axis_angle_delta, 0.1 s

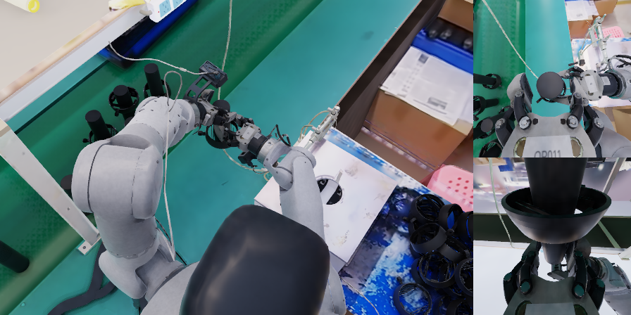R 431 377 269, 2 100 0, -100 2 0, 49. L 439 378 321, 82 -4 -57, -5 -100 -1, 80. Camera -63 -61 1164, 41 32 -86, 62 -79 0

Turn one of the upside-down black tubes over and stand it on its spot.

right position: 0.0 0.0 0.0; rotation: 0.10 -0.16 -0.98 0.1; gripper: 0.9
left position: -0.3 0.1 -0.9; rotation: -0.32 0.72 0.62 0.3; gripper: 8.0
